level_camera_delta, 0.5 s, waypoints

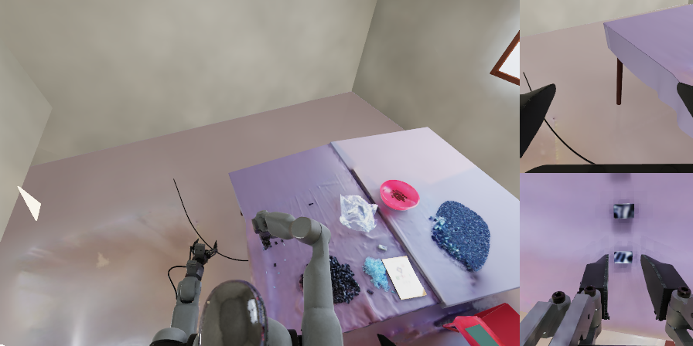R 7 1320 643, 1 100 1, 39 0 -92, 29. L -303 1176 615, 9 29 95, 100 2 -10, 98. Camera 1348, -1 73 68, 100 2 0

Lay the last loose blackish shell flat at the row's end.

R550488410499548501501
